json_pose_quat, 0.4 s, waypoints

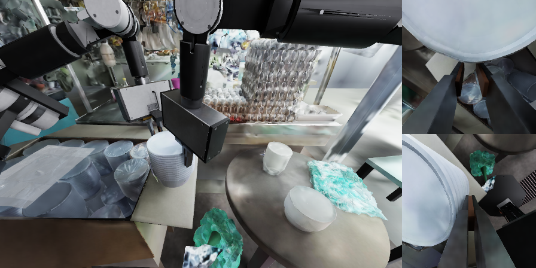R 379 31 197, 11 10 -99, -71 -68 -15, 0. L 488 135 197, -11 -11 -99, -69 72 0, 17. Base. Camera 128 -2 450, 83 0 -55, 0 -100 0
{"right": {"position": [0.379, 0.031, 0.197], "rotation": [0.071, -0.917, 0.391, -0.032], "gripper": 0.000}, "left": {"position": [0.488, 0.135, 0.197], "rotation": [0.072, 0.371, -0.925, 0.028], "gripper": 0.017}, "base": [0.000, 0.000, 0.000]}

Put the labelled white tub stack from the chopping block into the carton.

{"right": {"rotation": [0.070, -0.920, 0.386, -0.029]}, "left": {"position": [0.489, 0.135, 0.197], "gripper": 0.016}, "base": [0.003, 0.020, 0.000]}
